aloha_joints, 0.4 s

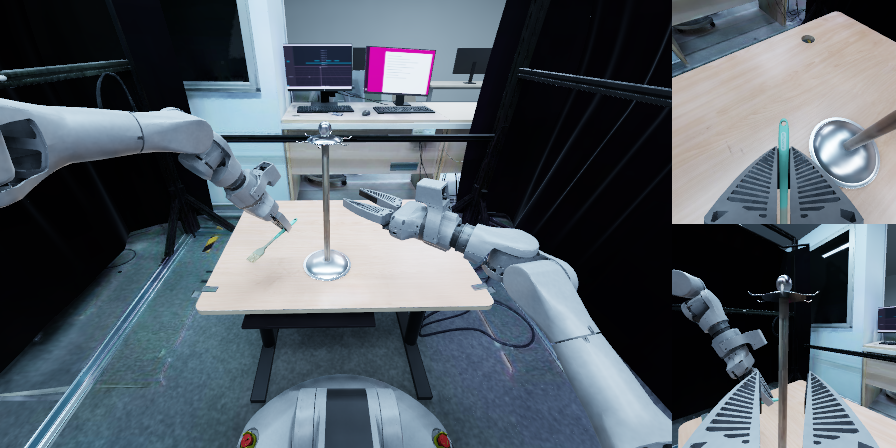R joints -66 -23 -2 -113 26 -23 40, 466 -25 261, 62 78 1, 78 -62 0, 59. L joints -26 46 106 -75 -89 46 -10, 567 179 110, 44 -33 -83, -58 -82 1, 13. Base. Camera -121 26 568, 84 0 -54, 0 -100 0
[-0.451, 0.807, 1.851, -1.315, -1.552, 0.797, -0.181, 0.11, -1.158, -0.405, -0.037, -1.967, 0.453, -0.402, 0.698, 0.49, 0.000, 0.000, 0.000]

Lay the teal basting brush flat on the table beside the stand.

[-0.390, 0.548, 1.815, -1.003, -1.562, 0.935, -0.181, 0.00, -1.176, -0.413, -0.025, -1.981, 0.459, -0.402, 0.703, 0.50, 0.000, 0.000, -0.001]
